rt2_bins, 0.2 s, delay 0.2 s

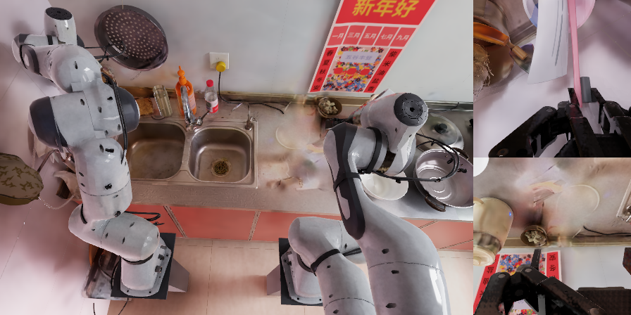R 347 -365 405, 49 -1 -87, 0 100 -1, 88. L 581 680 293, 0 43 -90, -87 44 21, 20. Camera -177 -23 1112, 49 0 -87, 4 -100 2

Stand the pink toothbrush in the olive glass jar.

0 128 128 128 128 128 128 0 128 123 150 137 118 119 255
